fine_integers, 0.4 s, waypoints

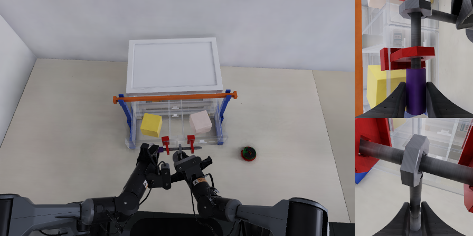R 221 -10 140, 77 40 -50, 47 -88 0, 10. L 218 77 204, 83 -23 -50, -52 -5 -85, 19. Camera 10 -6 937, 41 2 -91, 5 -100 0
22143,-959,13979,-24533,-6080,-14228,978,21753,7709,20416,-15843,17253,-11478,1887

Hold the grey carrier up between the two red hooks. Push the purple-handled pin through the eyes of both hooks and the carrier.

22126,-976,13922,-24540,-6079,-14233,3154,21745,7679,20397,-15861,17247,-11482,3250
